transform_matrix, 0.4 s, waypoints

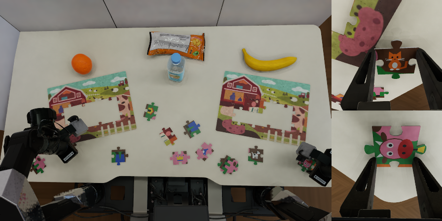R 116 -456 12, 1 -1 -100, 80 -60 1, 44. L 174 369 43, -1 0 -100, -74 -67 0, 49. Camera 147 -2 849, 19 5 -98, 1 -100 -5
right matrix: 0.600 0.800 0.005 0.116 0.800 -0.600 -0.005 -0.456 -0.001 0.007 -1.000 0.012; gripper: 0.044
left matrix: 0.674 -0.739 -0.009 0.174 -0.739 -0.674 0.004 0.369 -0.009 0.004 -1.000 0.043; gripper: 0.049

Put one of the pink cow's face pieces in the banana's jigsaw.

right matrix: 0.611 0.792 0.000 0.116 0.792 -0.611 0.002 -0.455 0.002 -0.001 -1.000 0.022; gripper: 0.038
left matrix: 0.682 -0.731 -0.007 0.174 -0.732 -0.682 0.001 0.299 -0.005 0.004 -1.000 0.044; gripper: 0.043
